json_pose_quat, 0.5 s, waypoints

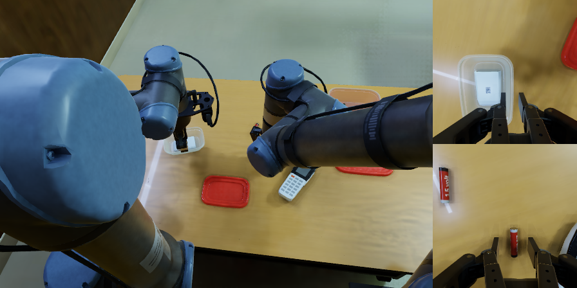R 400 -44 18, 0 0 -100, -32 -95 0, 42. L 386 212 56, 1 0 -100, -95 -31 -1, 20. Camera -105 2 760, 58 13 -81, 14 -99 -7
{"right": {"position": [0.400, -0.044, 0.018], "rotation": [0.000, 0.987, -0.160, 0.001], "gripper": 0.042}, "left": {"position": [0.386, 0.212, 0.056], "rotation": [0.004, -0.810, 0.587, -0.001], "gripper": 0.020}}

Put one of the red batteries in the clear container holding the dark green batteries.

{"right": {"position": [0.400, -0.045, 0.013], "rotation": [0.001, 0.987, -0.161, 0.001], "gripper": 0.000}, "left": {"rotation": [0.003, -0.810, 0.587, -0.001], "gripper": 0.019}}
